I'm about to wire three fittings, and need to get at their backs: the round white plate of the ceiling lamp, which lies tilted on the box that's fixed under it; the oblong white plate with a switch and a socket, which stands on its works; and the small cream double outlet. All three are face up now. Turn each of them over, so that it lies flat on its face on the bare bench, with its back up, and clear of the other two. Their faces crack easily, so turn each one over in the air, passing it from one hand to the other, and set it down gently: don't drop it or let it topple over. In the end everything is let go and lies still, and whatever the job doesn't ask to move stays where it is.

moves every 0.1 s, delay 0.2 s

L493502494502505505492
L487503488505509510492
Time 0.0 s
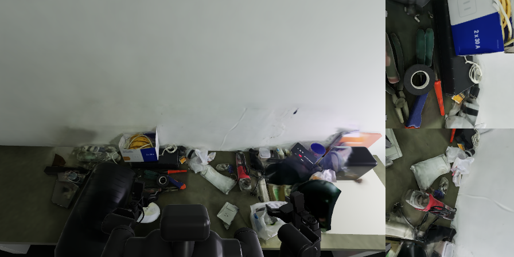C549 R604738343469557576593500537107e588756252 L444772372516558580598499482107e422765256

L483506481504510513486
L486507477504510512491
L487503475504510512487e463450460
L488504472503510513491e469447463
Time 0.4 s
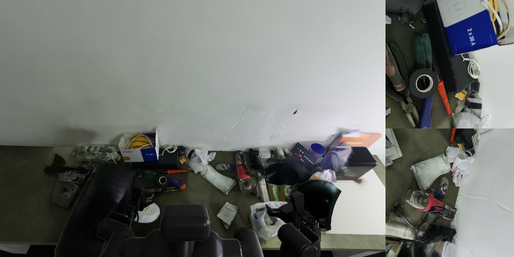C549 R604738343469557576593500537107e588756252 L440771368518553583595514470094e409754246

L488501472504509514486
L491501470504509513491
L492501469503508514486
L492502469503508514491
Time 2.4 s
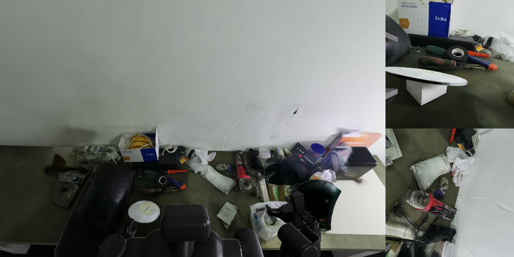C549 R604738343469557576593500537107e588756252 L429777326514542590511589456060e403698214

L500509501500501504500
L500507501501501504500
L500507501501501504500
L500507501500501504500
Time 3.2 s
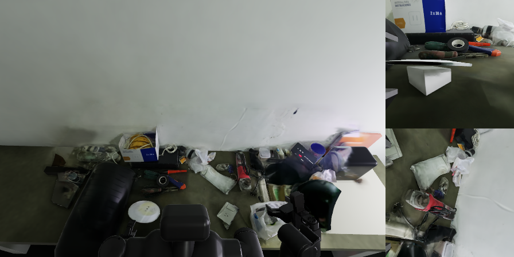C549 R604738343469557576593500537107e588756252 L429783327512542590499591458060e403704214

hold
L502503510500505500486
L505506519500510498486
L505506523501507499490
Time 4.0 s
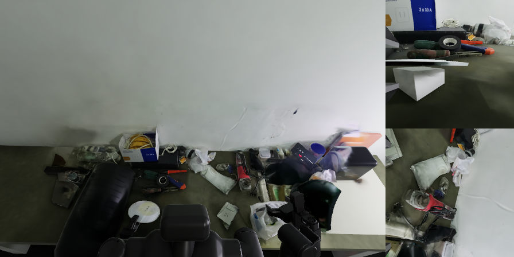C549 R604738343469557576593500537107e588756252 L432786335521542588496591458046e397712220

L501501502500500500460
L500500500500500500467
L500500500500500500487
L500502499499500500492
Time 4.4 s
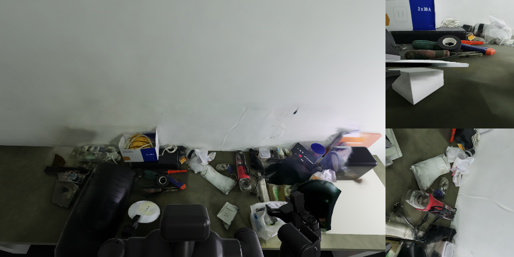C549 R604738343469557576593500537107e588756252 L432787338521541589496591458011e396716221

L500501499499500500492
L500501499499500500492
L500498500
L500494500
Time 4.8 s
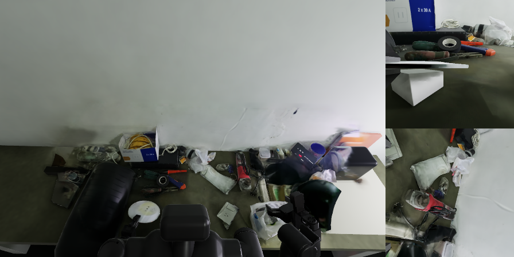C549 R604738343469557576593500537107e588756252 L432787338521541589496591458008e396715221

L501491500497500495492
L502488502495500492492
L504486504493500489492
L505485504492500485492
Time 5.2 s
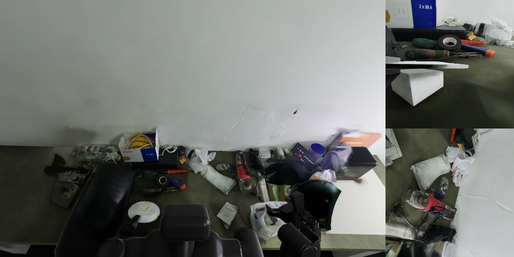C549 R604738343469557576593500537107e588756252 L432786337522545587501589454008e395713222

L505484505491500485492
L504484506491500485492
L506482507491500485492
L506482507491500485492
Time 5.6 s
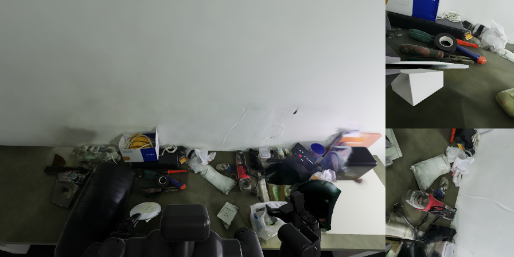C549 R604738343469557576593500537107e588756252 L434781338532552579520578441008e392710223

L507481508491500485492
L507481509491500485492
L507480510492499485492
L507480510492499485492
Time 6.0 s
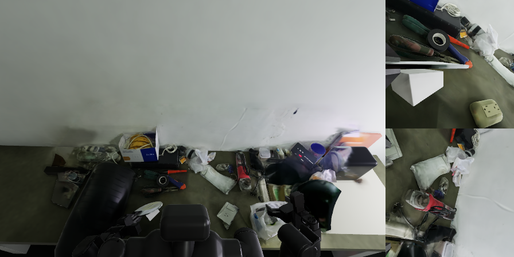C549 R604738343469557576593500537107e588756252 L437776340544557570537559428008e390710226

L508479510491499485492
L509478511491499485492
L510478512492500485492
L510478512492500485492
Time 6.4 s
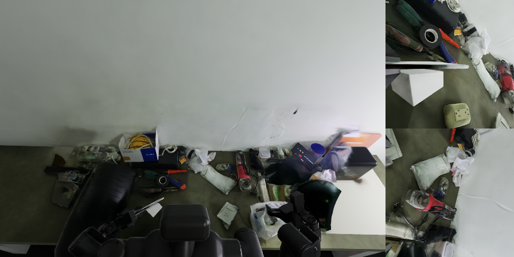C549 R604738343469557576593500537107e588756252 L441769342556556561550536421008e388714229

L509478512491499486492
L509478512491499486492
L510477512492500485492
L510478512491500485492
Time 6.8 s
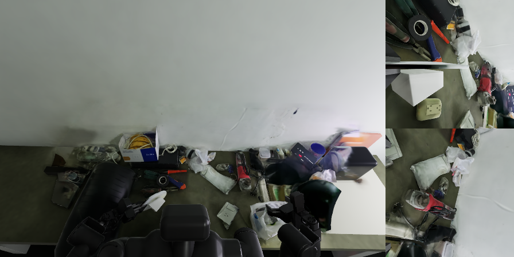C549 R604738343469557576593500537107e588756252 L445762346568552552556510418008e384719235

L509479512491499485492
L509478513491499485492
L509479513491499485492
L509479513491499485492
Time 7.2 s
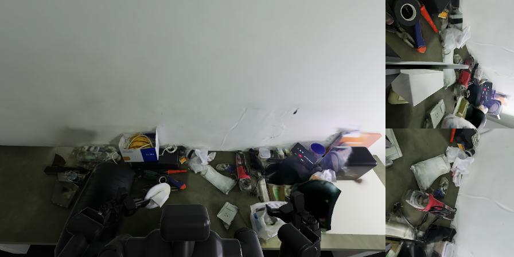C549 R604738343469557576593500537107e588756252 L450753349579543545556483419008e381724244

L510481512490499485492
L510481512490499485492
L509482511491499486492
L509483510491499486492
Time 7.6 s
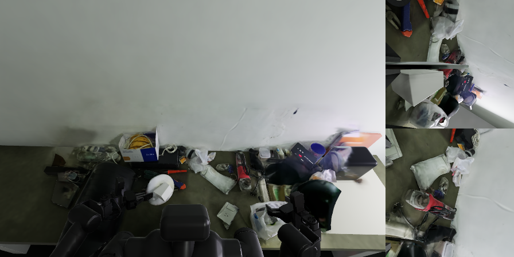C549 R604738343469557576593500537107e588756252 L455745353586531540550457425008e377726253

L508486508493499490492
L507488508496500494492
L504492505499500497492
L501497502e501504502
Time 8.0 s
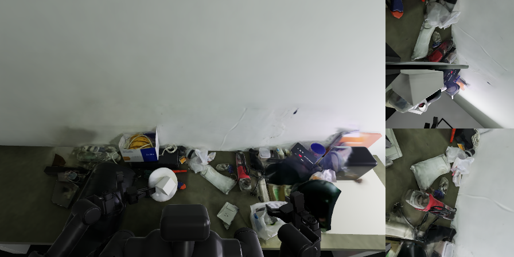C549 R604738343469557576593500537107e588756252 L458739357590521538542440432008e374725260

hold
hold
hold
hold
